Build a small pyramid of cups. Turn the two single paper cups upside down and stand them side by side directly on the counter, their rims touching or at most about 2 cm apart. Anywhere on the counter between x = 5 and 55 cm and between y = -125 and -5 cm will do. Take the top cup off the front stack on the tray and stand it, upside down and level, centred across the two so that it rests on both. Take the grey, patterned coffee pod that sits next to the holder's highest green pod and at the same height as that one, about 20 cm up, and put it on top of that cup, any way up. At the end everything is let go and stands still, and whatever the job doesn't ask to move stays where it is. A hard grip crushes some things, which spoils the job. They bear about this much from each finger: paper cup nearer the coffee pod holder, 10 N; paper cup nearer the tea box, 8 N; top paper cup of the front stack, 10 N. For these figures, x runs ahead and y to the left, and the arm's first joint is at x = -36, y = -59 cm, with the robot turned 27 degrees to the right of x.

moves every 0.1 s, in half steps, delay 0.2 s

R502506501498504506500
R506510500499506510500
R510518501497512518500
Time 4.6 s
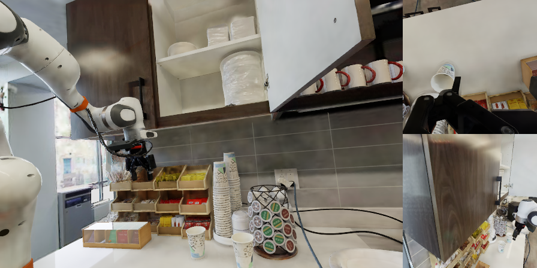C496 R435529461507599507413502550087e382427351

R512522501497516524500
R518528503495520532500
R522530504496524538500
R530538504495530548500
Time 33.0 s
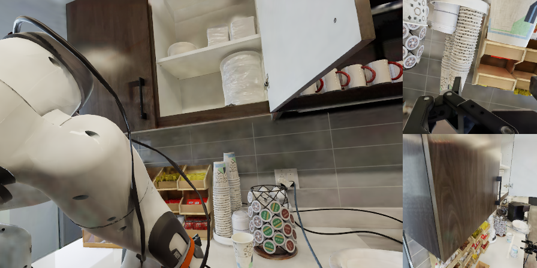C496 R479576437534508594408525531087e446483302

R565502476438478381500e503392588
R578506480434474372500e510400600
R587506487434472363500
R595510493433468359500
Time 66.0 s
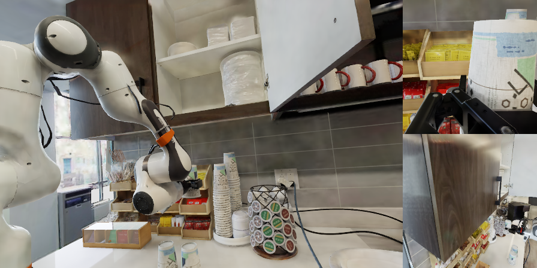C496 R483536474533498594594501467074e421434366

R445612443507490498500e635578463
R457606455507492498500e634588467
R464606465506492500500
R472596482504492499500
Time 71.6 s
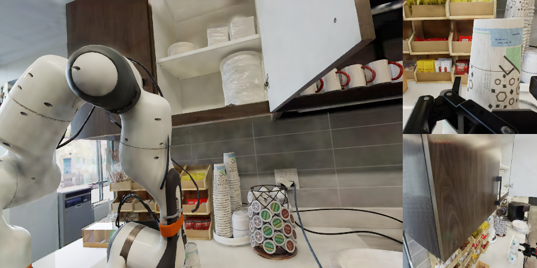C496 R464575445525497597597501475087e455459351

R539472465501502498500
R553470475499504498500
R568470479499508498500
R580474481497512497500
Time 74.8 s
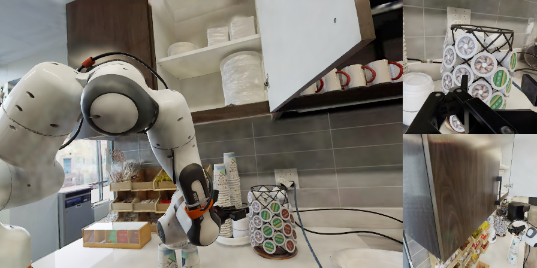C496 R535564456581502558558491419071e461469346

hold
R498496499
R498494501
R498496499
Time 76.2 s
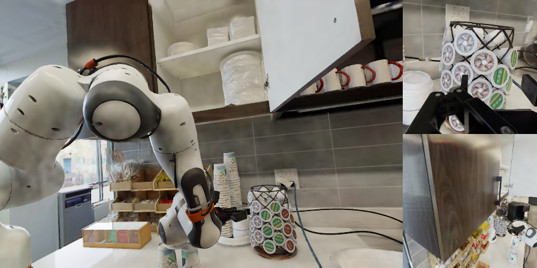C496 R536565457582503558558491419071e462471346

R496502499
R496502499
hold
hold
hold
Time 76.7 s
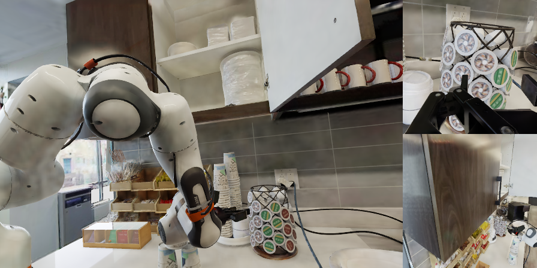C496 R535565457582503558558491419071e462471346

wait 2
R506502502
R510504507
R524506519e516538486
R540508530e523554486
R557510541
R567514552
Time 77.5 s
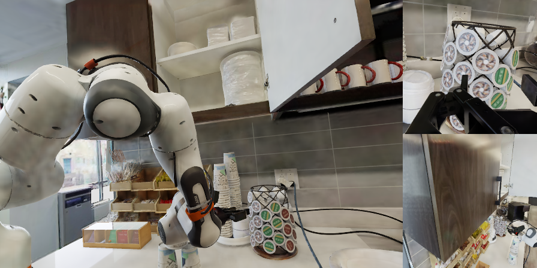C496 R536565457581503558558490419071e462471347

R573518560e538596496
R576520563e540602497
R574522556
R574524548
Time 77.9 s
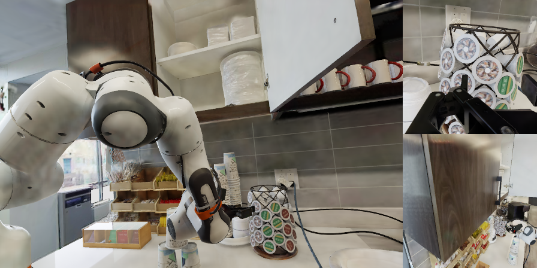C496 R543564463581503558558492419071e464475348

R560524537e530598490
R549522532e526594482
R536520520
R528520510
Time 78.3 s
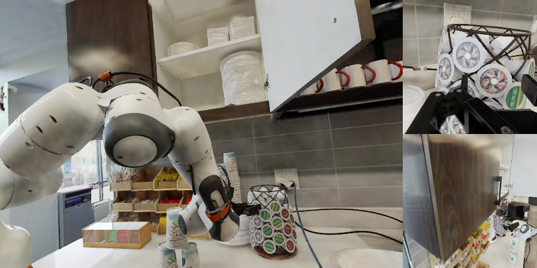C496 R550565469582503558558492419071e467482350

R522518502
R519514499
R516510500
R515508500
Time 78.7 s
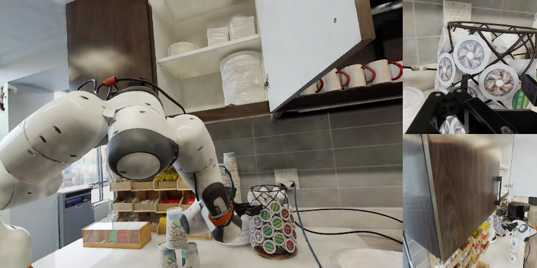C496 R552567471582504557557493418071e469487350

R511510497
R505516495
R501518496
R498514499
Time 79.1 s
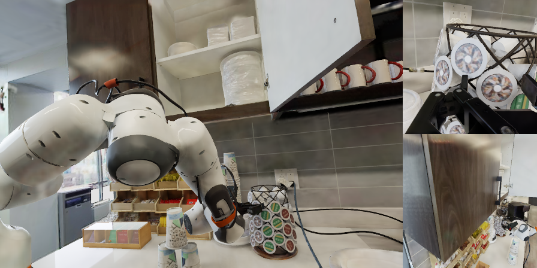C496 R554566471582503558558490419071e469489348

R495506505
R494500507
R496494505
R498494501
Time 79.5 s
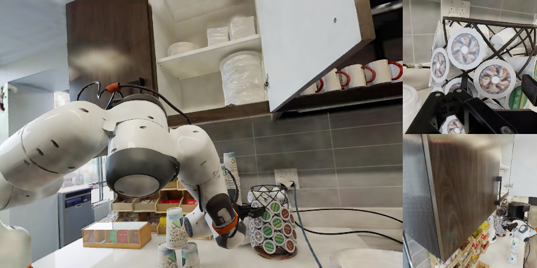C496 R555568470582503557557491418071e470493347

R498496499
hold
hold
hold
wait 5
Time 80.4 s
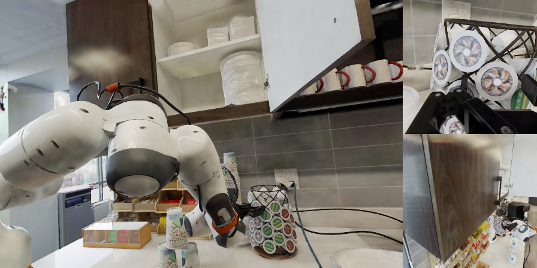C496 R554568471582503557557491418071e470493347

R496502501
R496502501
R496502501
hold
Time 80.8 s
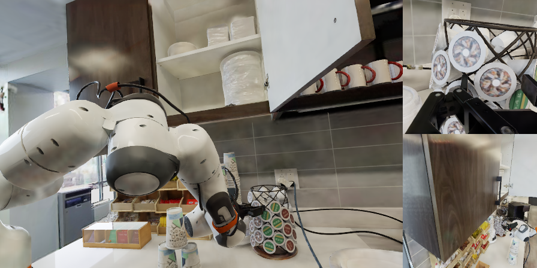C496 R554567471582503557557490419071e470492347

hold
hold
hold
hold
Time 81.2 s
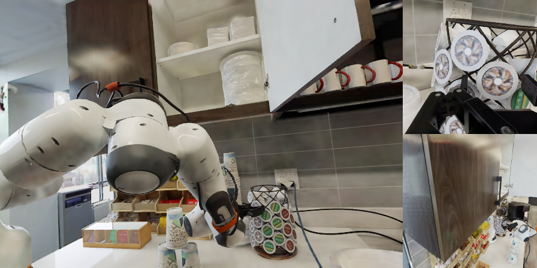C496 R554568471582503558558491419071e470492347

R502500501500500500469
R502500501500500500469
R502500501500500500472
R502500501500500500481
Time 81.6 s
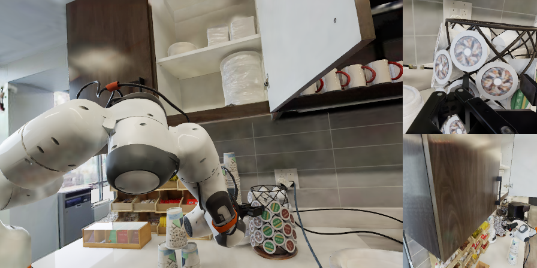C496 R554568471581503558558491419064e470492347

R507502498500502500490
R507502498500502500493
R507502498500502500493
R507502498500502500493
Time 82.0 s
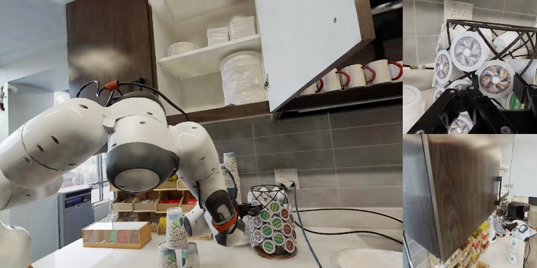C496 R553567471581503558558491419047e469491347

R507502498
R507502498
R507502498
R507502498
R501502496
R498500493
R489500487
R482498483e497522458
R477498479e498528448
R473496478
R476494483
R481496486
R484496489
R488496492
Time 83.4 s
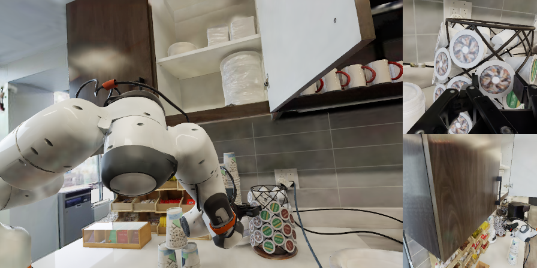C496 R552567469581504558558491419047e469492344

R488496492
R488496492
R490496493
R493496494
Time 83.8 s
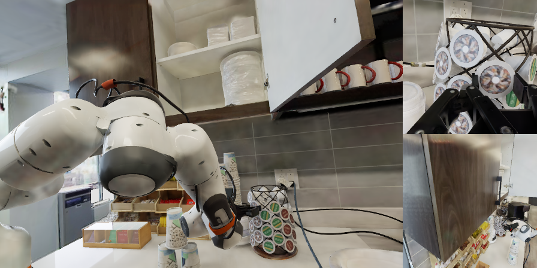C496 R551568469581504558558491419047e469492343

R497496497
hold
hold
hold
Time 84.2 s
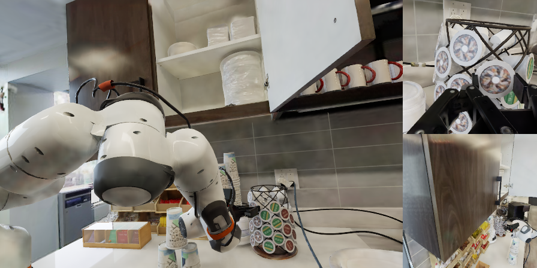C496 R550567468582503557557491419047e469495340

hold
hold
hold
hold
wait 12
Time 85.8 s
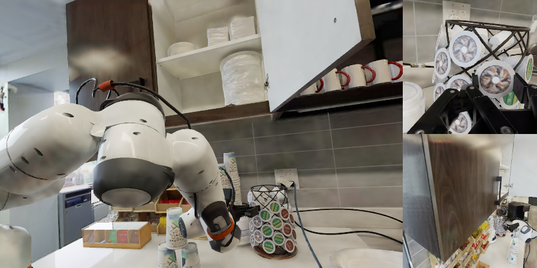C496 R550567468582503557557491419047e469495340

hold
hold
hold
hold
